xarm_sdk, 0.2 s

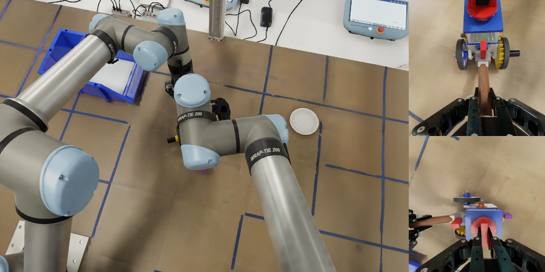R 504 -44 169, 0 -1 -100, -90 -43 0, 13. L 642 22 99, -38 -20 -90, -42 91 -3, 23. Camera 256 -122 972, 30 7 -95, 22 -98 0
right.set_servo_cartesian([503.9, -43.7, 168.6, 179.8, -0.6, -64.4])
right.set_gripper_position(123)
left.set_servo_cartesian([641.8, 22.4, 98.7, -178.4, -25.4, -155.7])
left.set_gripper_position(220)

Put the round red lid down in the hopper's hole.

right.set_servo_cartesian([504.0, -43.7, 167.2, 179.8, -0.6, -64.1])
right.set_gripper_position(0)
left.set_servo_cartesian([641.8, 22.4, 98.8, -178.4, -25.4, -155.6])
left.set_gripper_position(0)
